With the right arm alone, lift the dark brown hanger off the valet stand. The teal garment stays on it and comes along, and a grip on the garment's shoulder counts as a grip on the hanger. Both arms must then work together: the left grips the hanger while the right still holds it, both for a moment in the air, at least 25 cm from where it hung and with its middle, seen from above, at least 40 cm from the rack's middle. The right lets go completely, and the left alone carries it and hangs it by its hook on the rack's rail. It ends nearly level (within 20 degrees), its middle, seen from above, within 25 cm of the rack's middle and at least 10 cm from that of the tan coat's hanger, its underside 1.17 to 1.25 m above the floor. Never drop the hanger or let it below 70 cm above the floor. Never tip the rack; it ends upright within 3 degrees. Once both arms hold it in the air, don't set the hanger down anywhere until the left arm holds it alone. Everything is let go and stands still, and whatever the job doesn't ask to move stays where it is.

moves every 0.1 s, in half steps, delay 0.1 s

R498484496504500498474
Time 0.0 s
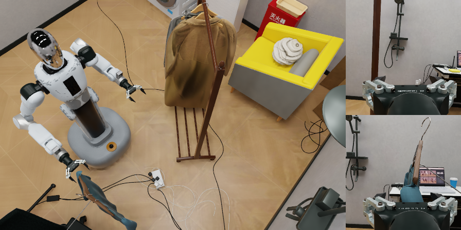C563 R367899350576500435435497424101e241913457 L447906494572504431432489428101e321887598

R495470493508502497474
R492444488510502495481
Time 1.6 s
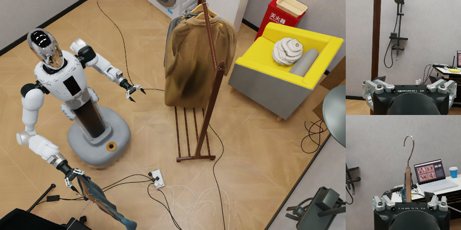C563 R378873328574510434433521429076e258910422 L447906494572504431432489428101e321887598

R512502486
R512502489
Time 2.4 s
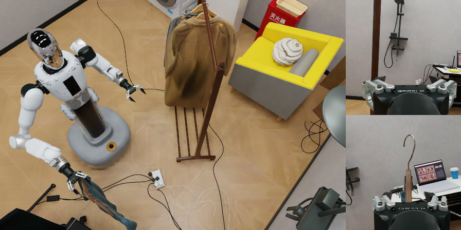C563 R382873323574510434433521429076e254901412 L447906494572504431432489428101e321887598

hold
hold
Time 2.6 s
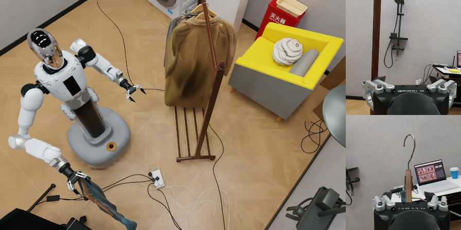C563 R382873323574510434433521429076e253901412 L447906494572504431432489428101e321887598

hold
R500500500501500498460
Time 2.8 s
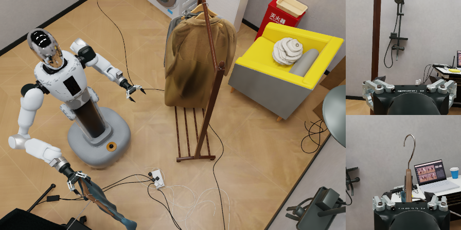C563 R382873323574510434433521429076e253901412 L447906494572504431432489428101e321887598

R500500500501500498460
R498500499500500500460
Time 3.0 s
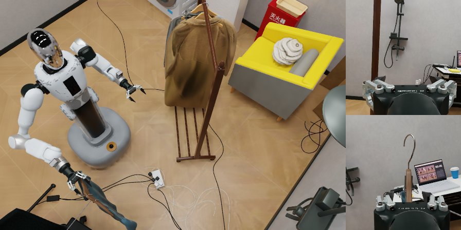C563 R382873324574510434433522429066e253901412 L447906494572504431432489428101e321887598

R498500499500500500460
R498500499500500500465
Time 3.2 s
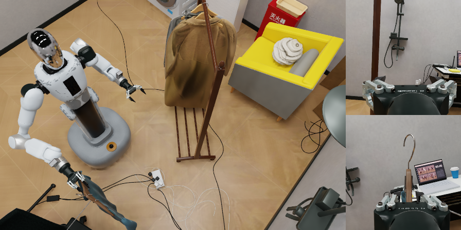C563 R382873324574510434433522429035e253901412 L447906494572504431432489428101e321887598

R500500500500500500479
R502500504500498500489
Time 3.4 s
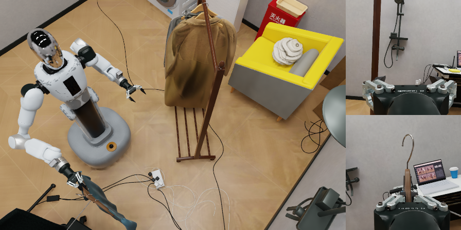C563 R382873323574511433433522429012e253901411 L447906494572504431432489428101e321887598

R502500504500498500489
R502500504500500500489
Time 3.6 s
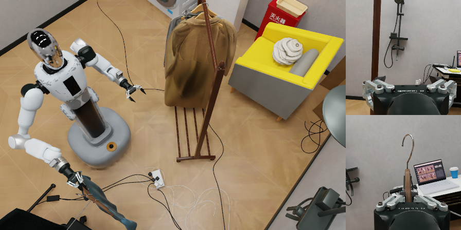C563 R382873323574511433433522429012e253901411 L447906494572504431432489428101e321887598

hold
hold
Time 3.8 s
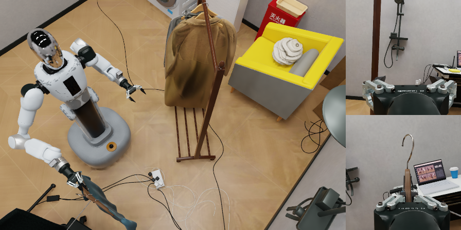C563 R382873323574511433433521429012e253900411 L447906494572504431432489428101e321887598

hold
hold
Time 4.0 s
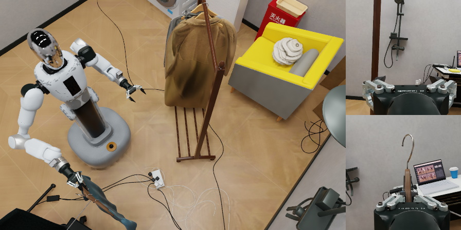C563 R382873323574511433433522429012e253901411 L447906494572504431432489428101e321887598

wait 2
R500486500 L498486496500506500469
R497472497 L498472490500512500469
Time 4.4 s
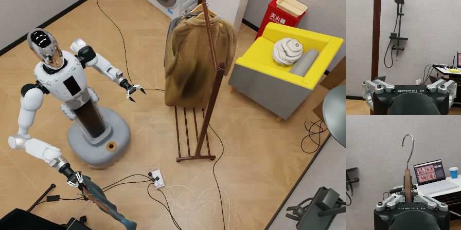C563 R382873323574511433433521429012e253901411 L447906494572504431431489428098e321887598

R495450493e488466471 L498456485501518498476e565464560
R492430491e482452460 L496448480503522500492e574458565
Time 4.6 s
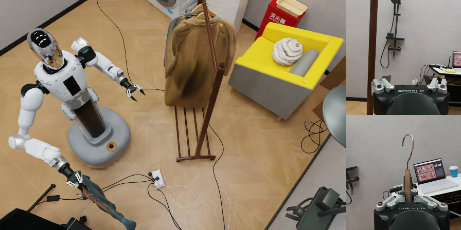C563 R382872323574512433433522429012e254900411 L447904493570504428429489430077e323886600

R492426491 L493444478504524498500
R495440493 L493444481501524498500
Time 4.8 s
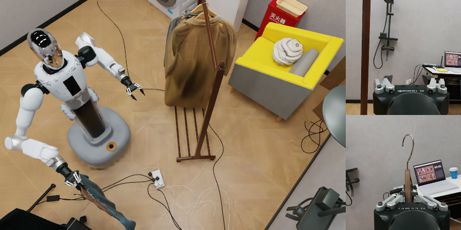C563 R381866322574512433433522429012e252895407 L447898490562504422423489438070e332881608

R508454507e491466474 L495446482501524498500
R517456517e493462472 L496448483501522498500
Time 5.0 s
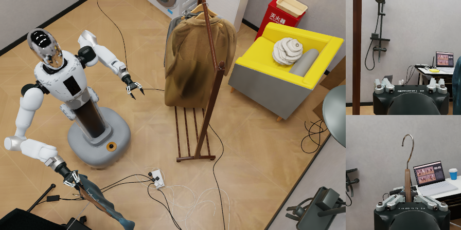C563 R381862322574512434433522429012e252893404 L446892488555504417418489444070e337879611

R531472538496488499490 L496448483501522498500
R542484553498478499490 L496450483503522500500
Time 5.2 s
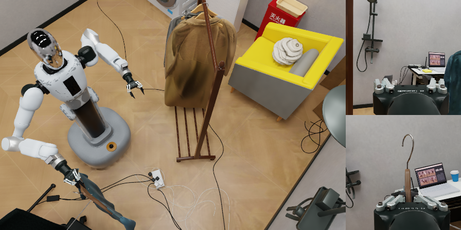C563 R384859325575511435434522428012e251890402 L446887486549504413413489451070e342878613

R528486538498482499490 L499466489503514500500
R516488533498484499490e469458486 L499464489501514498500
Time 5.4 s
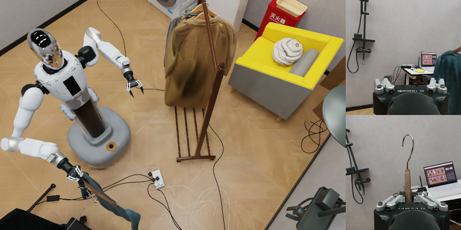C563 R388859330580511441440522423012e250888401 L445882485542505410410490457070e347877614

R514490539497480497490e460448488 L496454483501520498500
R511490545496478499490 L500444482503524497500
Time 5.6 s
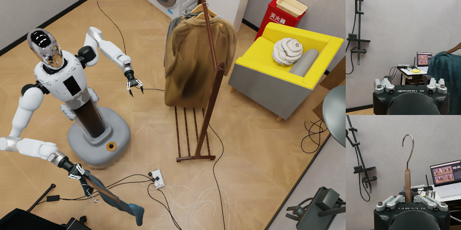C563 R390858334584511447446522419012e248885400 L445878483537505407408489463070e351876615

R507496543497480500490 L500446482503524500500
R504494541496480499490 L499450480503524500500
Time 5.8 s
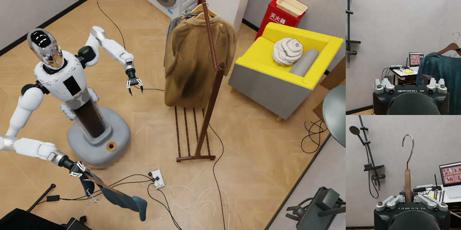C563 R391858339587511452451522415012e245882400 L444874481530506405405490469070e356876616

R505490542497480497490e472466499 L497454479501526498500
R505490539497480497490e476466497 L496462478501526498500
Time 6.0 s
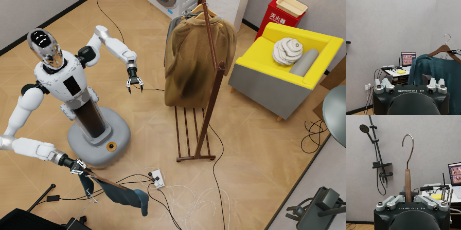C563 R392859345592510461460521411012e242879400 L443867478519506402402490481070e366874617

R505494542496480499490 L497468476503524500500
R507496541496480499490 L494472473503524500500
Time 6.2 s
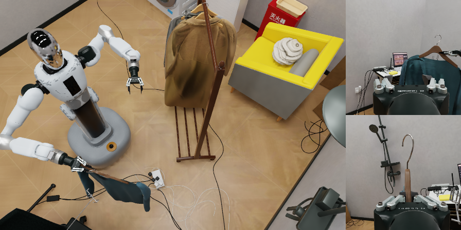C563 R393858350594510469467520408012e240876400 L442864476509507401401490490070e374873617

R507494538496480499490 L493476472501524498500
R507494538498480499490 L491482471500524500500
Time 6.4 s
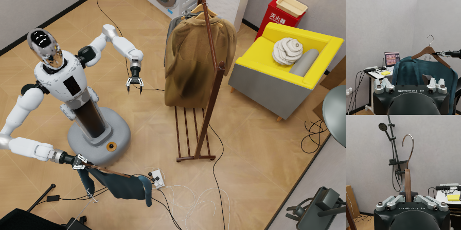C563 R395859356597509477475520405012e239875400 L441861473500507400400491499070e382871616

R507496538498480499490 L491486471502524501500
R507494541497478497490 L491488471502524501500
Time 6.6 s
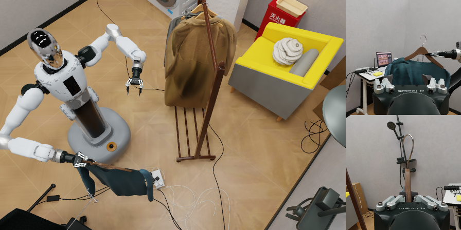C563 R396859361598509484483520403012e238874400 L439859470491508401401490508070e390868615

R508494539496480499490 L491490471500522500500
R508492539496480499490 L491496471501522498500
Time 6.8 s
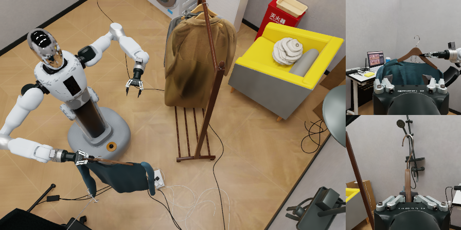C563 R397859366599509493491519402012e238873400 L437858467482508402402490517070e397864613

R508492542497478497490 L490498472503522500500
R508494542498478499490 L491498474502520501500
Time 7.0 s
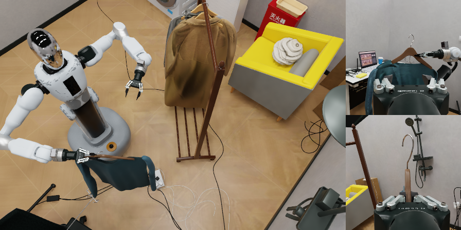C563 R397859372600509501500518402012e239873399 L436857463474509404404490525070e404860611

R511496542498478499490 L491500474500518500500
R511494545497476497490 L491502474500516500500
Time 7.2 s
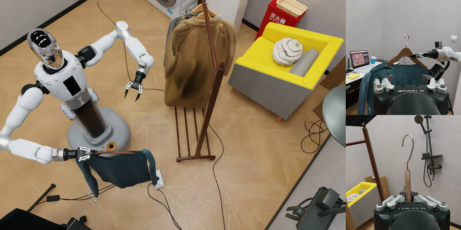C563 R398860377599509510508518402012e241874398 L434857461467509406406490532070e410855608

R511494545497476497490e522498484 L491500476503516500500
R511494545497476497490e523498483 L493500478503516500500
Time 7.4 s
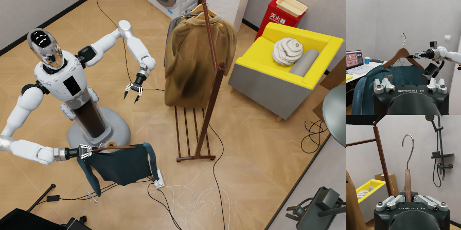C563 R400860383598509519517517403012e243874397 L433857458461509408408489538070e415850605

R513492546497476497490 L493500478500516500500
R513494549498476499490 L493504478500516500500
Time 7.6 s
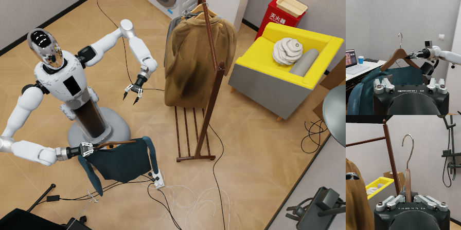C563 R401860389596509528527516405012e245874395 L431856456456509411410489543070e420845602

R512494550498476499490 L494506479503514500500
R512494550497474497490 L493504478503514500500
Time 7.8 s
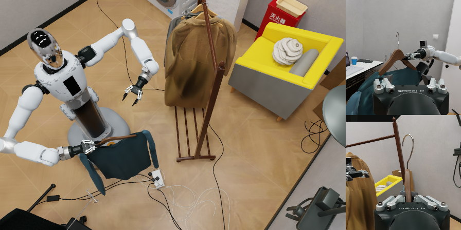C563 R402860395592509537535515408012e249876394 L430856453451509414413489548070e425840598

R514494550498474496490 L491502476500514500500
R516494551500474497490 L488504474501514498500
